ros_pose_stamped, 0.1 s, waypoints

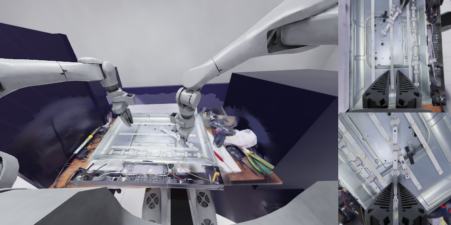R 198 -57 95, 21 -4 -98, 76 -62 19, 13. L 278 299 196, 9 -9 -99, -99 10 -10, 24. Base. Camera -236 26 565, 87 2 -50, -1 -100 -5
right_pose: {position: {x: 0.1985, y: -0.0573, z: 0.0954}, orientation: {x: 0.895, y: 0.433, z: 0.089, w: 0.064}}
right_gripper: {position: 0.0133}
left_pose: {position: {x: 0.2781, y: 0.2988, z: 0.1963}, orientation: {x: -0.669, y: 0.740, z: -0.062, w: 0.004}}
left_gripper: {position: 0.0239}
base: {forward: 0.0000, left: 0.0000, turn_left: 0.000}

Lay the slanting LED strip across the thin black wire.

right_pose: {position: {x: 0.1966, y: -0.0565, z: 0.1150}, orientation: {x: 0.892, y: 0.437, z: 0.095, w: 0.064}}
right_gripper: {position: 0.0091}
left_pose: {position: {x: 0.2774, y: 0.2998, z: 0.1959}, orientation: {x: -0.670, y: 0.740, z: -0.059, w: 0.002}}
left_gripper: {position: 0.0241}
base: {forward: -0.0007, left: 0.0003, turn_left: 0.000}
